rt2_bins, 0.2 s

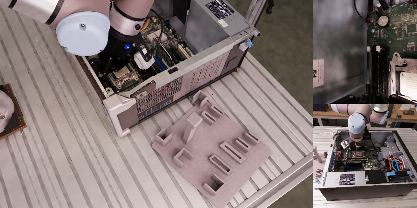R 313 -79 56, -49 2 -87, 87 0 -49, 3. Camera 251 -465 617, 24 38 -89, 86 -52 1

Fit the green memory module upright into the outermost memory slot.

0 128 128 128 128 128 128 255
